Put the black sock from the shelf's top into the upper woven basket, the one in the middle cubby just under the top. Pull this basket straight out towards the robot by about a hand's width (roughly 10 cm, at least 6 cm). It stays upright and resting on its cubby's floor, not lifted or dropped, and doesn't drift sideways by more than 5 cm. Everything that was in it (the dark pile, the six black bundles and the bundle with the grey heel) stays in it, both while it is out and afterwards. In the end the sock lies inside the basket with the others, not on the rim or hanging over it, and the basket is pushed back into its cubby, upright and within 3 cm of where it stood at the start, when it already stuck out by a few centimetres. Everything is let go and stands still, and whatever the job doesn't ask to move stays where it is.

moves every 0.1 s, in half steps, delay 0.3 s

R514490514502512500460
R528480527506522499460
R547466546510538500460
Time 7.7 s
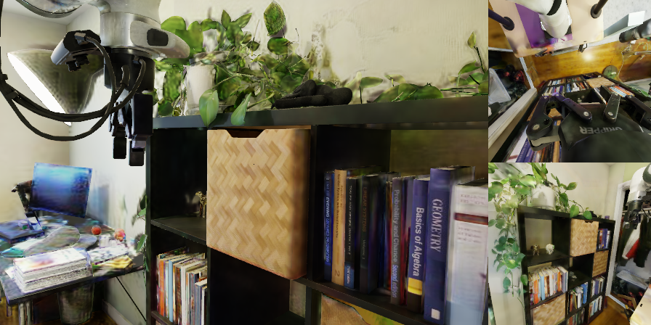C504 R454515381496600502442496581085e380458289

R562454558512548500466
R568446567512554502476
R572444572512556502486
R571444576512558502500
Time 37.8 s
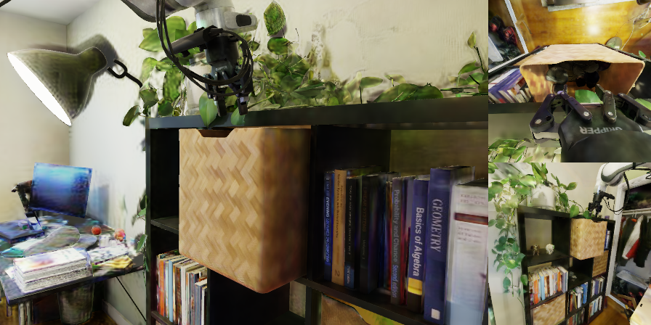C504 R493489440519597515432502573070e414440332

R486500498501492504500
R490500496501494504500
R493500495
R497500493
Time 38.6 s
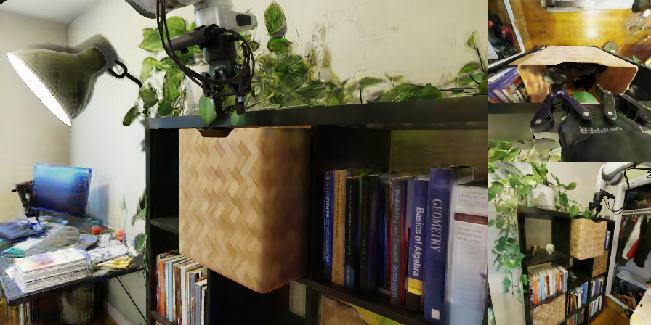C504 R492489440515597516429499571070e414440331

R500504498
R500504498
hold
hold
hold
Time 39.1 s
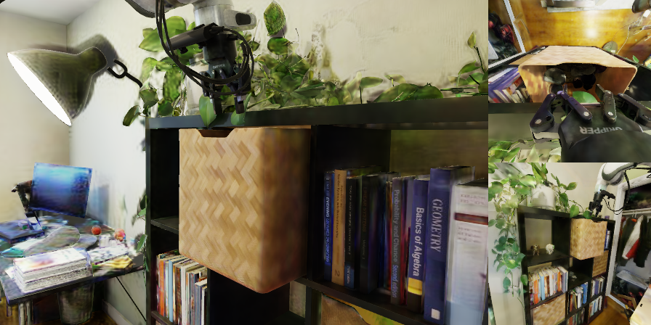C504 R491489440515597516429500571070e413440331

hold
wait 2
R485502490503500496517
R472504475505500495517
R452504456507500491514
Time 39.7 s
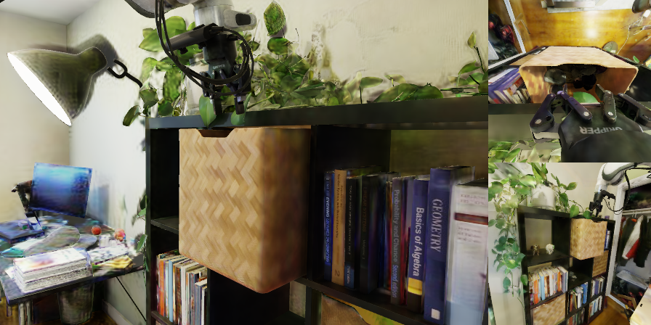C504 R491489440515598516429500571072e412440330

R438506442510500487500
R441504440512500488500
R439522440515500484500
R441538440517498480500
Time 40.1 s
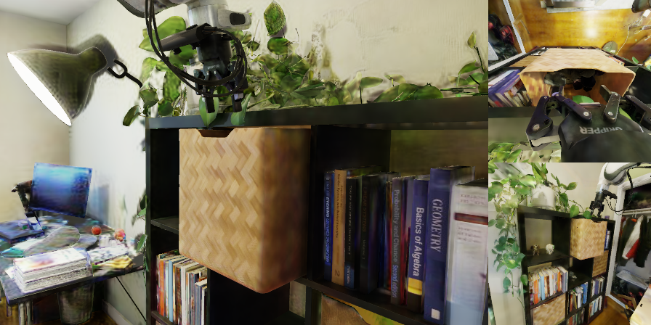C504 R486490435518597518430500571087e405441325

R451540452515498484500
R467560464517498484500
R485574481519498483500
R495576493519498485500
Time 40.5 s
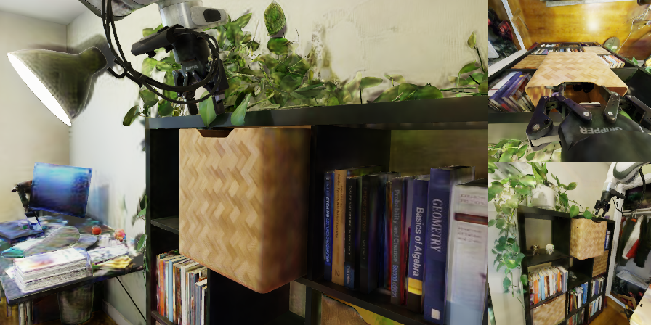C504 R478494427525594523430501572087e393444315

R500584502517498484500
R503582509517496484500
R512560524514496488500
R521538536509496491500
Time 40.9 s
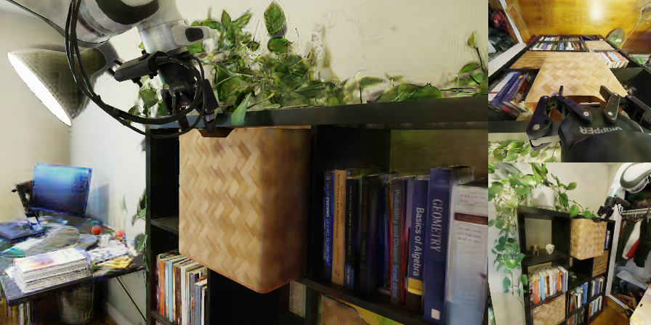C504 R478506425532590530430501572087e387447309

R523514544507498495500
R526502551
R529498549
R531494549
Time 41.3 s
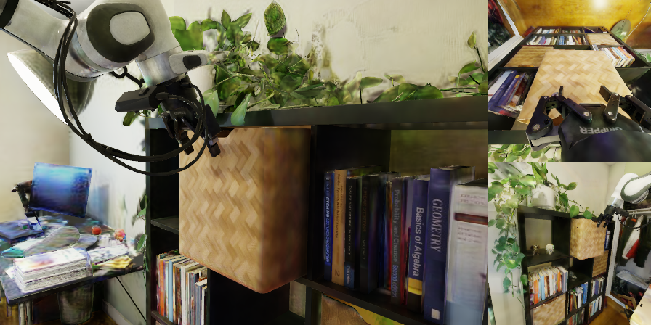C504 R480513427536587534430500571087e386448309

R531490549
R530488551
R532488552
R536488556501496496500
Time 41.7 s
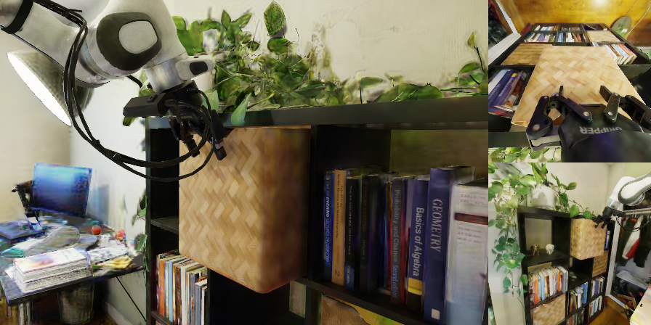C504 R483514430536587535430500572087e389446312

R543488563503496494500
R550488569505496493500
R555488574507498491500
R559490576509498491500
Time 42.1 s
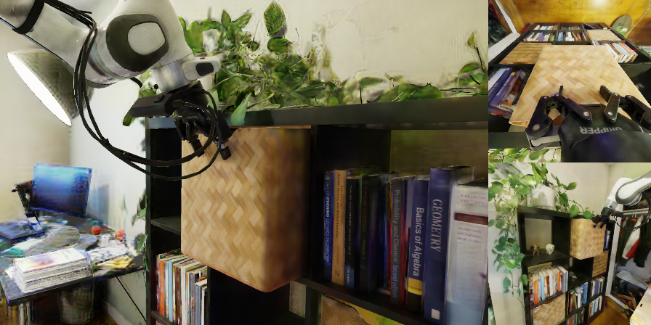C504 R486514433536586535430500572087e392444316

R559490576510498489500
R557490576509498491500
R557490576509500491500
R555490577509500491500
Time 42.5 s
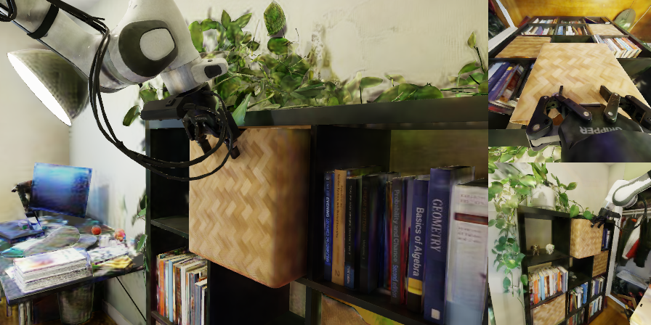C504 R491514438539584538430500571087e396443320

R553490575511500492500
R551490573511500492500
R541492563509500495500
R530492553507500497500
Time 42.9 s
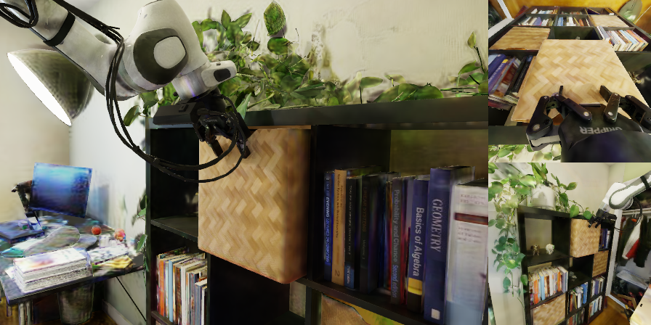C504 R497514443542581541429501571087e400442324

R511486534
R495482519
R479468503
R463454488
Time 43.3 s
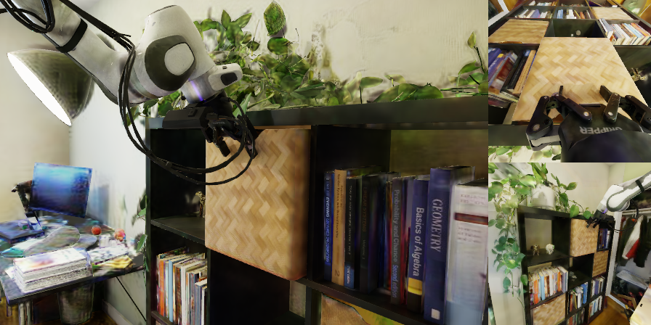C504 R499514445543580542429501571087e402441326

R453434476
R445424465
R449430466
R456442471
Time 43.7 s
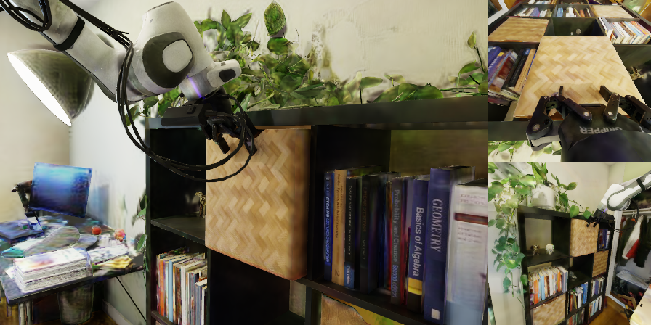C504 R498510445544579543430501571087e400442324

R469466481
R479486491
R486498498
R489502502497496504500
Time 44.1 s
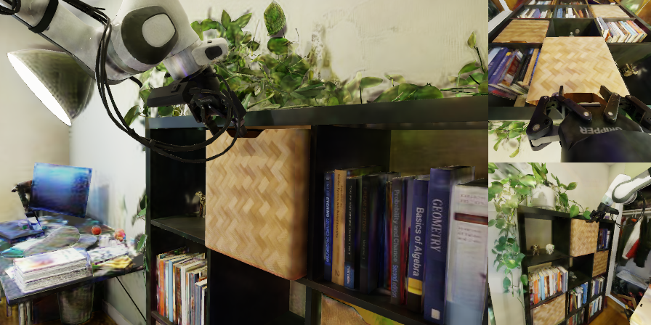C504 R492500440546578543431501572087e393444318

R489500504499496504500
R489498506499496504500
R491496507
R495496505
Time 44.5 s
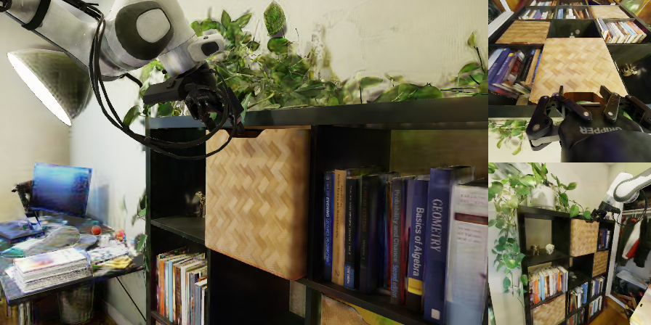C504 R492501439546578543431501572087e392444317

R499496506
R501496504
R501496504
R501496504
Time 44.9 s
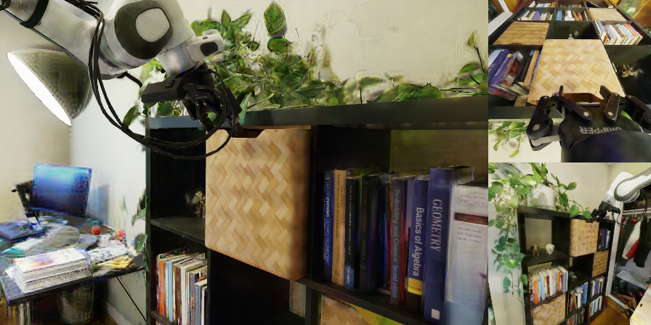C504 R490501439544579544430500571087e392444316

R501498504
R501500504
R503502505
R502502502
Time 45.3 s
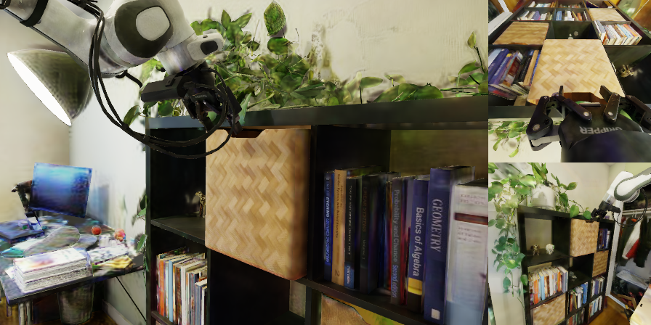C504 R490500439544579544430500571087e393444316

hold
hold
hold
hold
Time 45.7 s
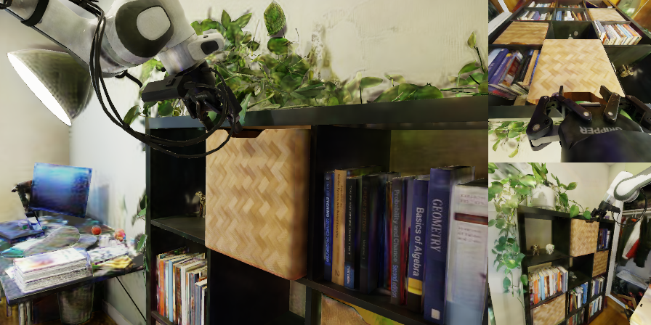C504 R491500440543579544430500571087e393444316

hold
hold
hold
hold
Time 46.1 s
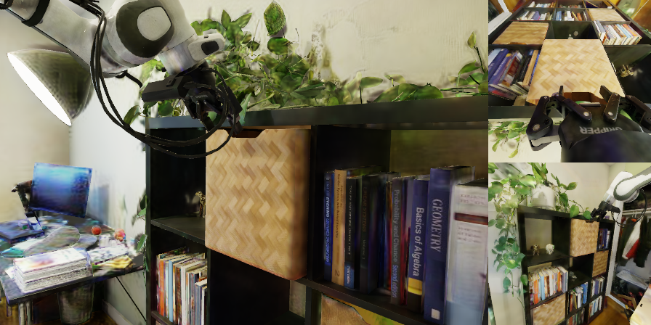C504 R491500440543579544430500571087e393444316

hold
hold
hold
hold
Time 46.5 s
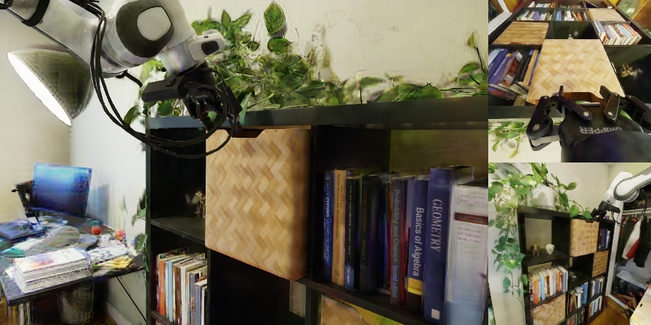C504 R491500440543579544430500571087e393444316

hold
hold
hold
hold
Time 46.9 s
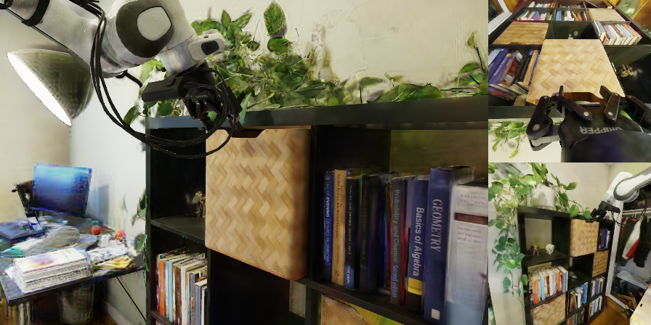C504 R491500440543579544430500571087e393444316

done
